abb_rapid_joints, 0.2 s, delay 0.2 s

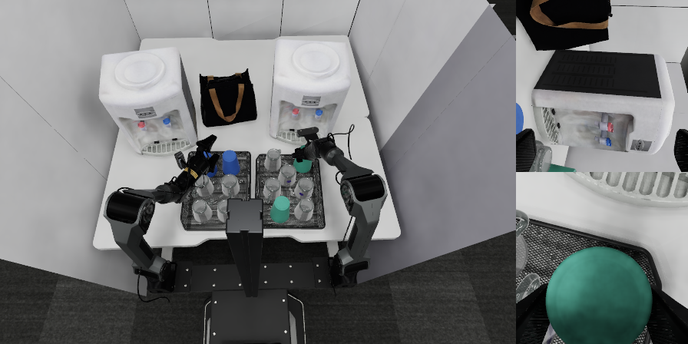R joints 12 109 -70 -4 30 4, 436 -223 111, 41 7 -91, 18 -98 1, 61. L joints -15 99 -34 19 -56 -100, 408 132 215, 85 -52 -11, 11 -3 99, 99. Camera -162 -4 1091, 47 -2 -88, -3 -100 1
T_ROB_R: MoveAbsJ [11.9,108.8,-69.9,-4.4,29.8,4.0], vmax, fine, tool0;
T_ROB_R: g_MoveTo 61.0;
T_ROB_L: MoveAbsJ [-15.2,98.9,-34.4,19.0,-56.2,-99.8], vmax, fine, tool0;
T_ROB_L: g_MoveTo 98.9;

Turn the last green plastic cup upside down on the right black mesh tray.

T_ROB_R: MoveAbsJ [11.8,110.1,-69.0,-4.5,27.5,4.0], vmax, fine, tool0;
T_ROB_R: g_MoveTo 50.2;
T_ROB_L: g_MoveTo 99.6;
